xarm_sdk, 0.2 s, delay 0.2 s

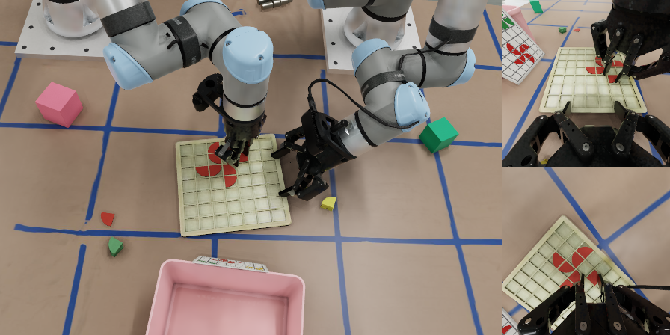R 380 37 19, -1 0 -100, -79 61 1, 32. L 421 117 10, 9 -70 -71, -99 -14 0, 89. Camera 866 10 817, -50 6 -87, 0 100 7
right.set_servo_cartesian([379.7, 37.3, 18.6, 179.6, -0.3, -127.5])
right.set_gripper_position(302)
left.set_servo_cartesian([421.2, 116.5, 10.2, 179.7, -44.8, -81.8])
left.set_gripper_position(850)

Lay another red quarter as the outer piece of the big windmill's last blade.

right.set_servo_cartesian([382.8, 36.2, 19.5, 179.7, -0.3, -127.4])
right.set_gripper_position(306)
left.set_servo_cartesian([421.3, 116.6, 10.2, 179.7, -44.8, -81.8])
